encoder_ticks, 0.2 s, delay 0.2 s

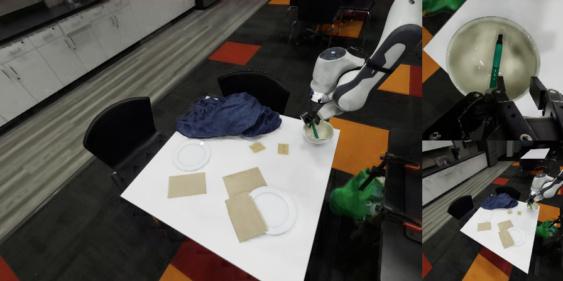R joints -29 35 0 -129 -29 165 41, 458 -245 103, -4 -12 -99, 68 72 -12, 36. Camera 457 509 791, 40 -53 -75, -87 -48 -12
1721,2447,2043,581,1714,3925,2516,36

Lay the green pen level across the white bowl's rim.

1639,2450,2071,553,1731,4002,2496,36
